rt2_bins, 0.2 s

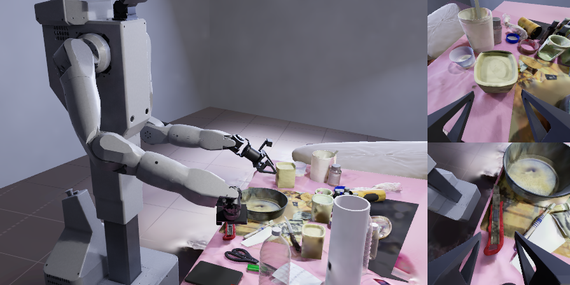R 626 -200 58, -21 61 -76, 94 34 1, 63. L 651 273 86, 76 30 -57, 38 -93 1, 89. Base. Camera 1106 -1566 895, -35 87 -34, 93 37 0

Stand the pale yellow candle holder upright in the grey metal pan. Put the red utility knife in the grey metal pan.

0 126 142 118 130 128 127 77 138 133 121 130 128 127 2 128 128 128
